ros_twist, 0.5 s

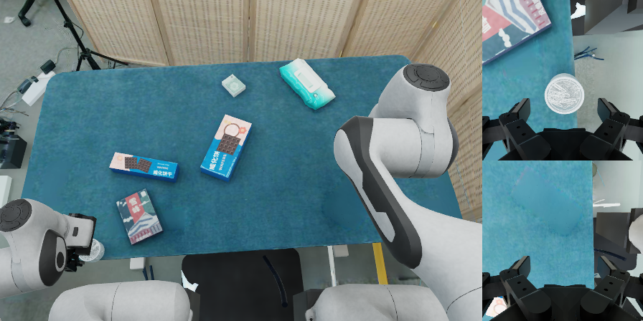R 325 -261 310, -4 -1 -100, -100 1 4, 85. L 171 462 91, 0 0 -100, -100 1 0, 85. Camera -3 24 1067, 41 0 -91, 1 -100 0

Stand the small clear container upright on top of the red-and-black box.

right_twist: {linear: {x: 0.000, y: 0.000, z: 0.000}, angular: {x: 0.00, y: 0.00, z: 0.00}}
right_gripper: {position: 0.085}
left_twist: {linear: {x: -0.001, y: -0.001, z: -0.010}, angular: {x: 0.00, y: 0.00, z: 0.00}}
left_gripper: {position: 0.085}
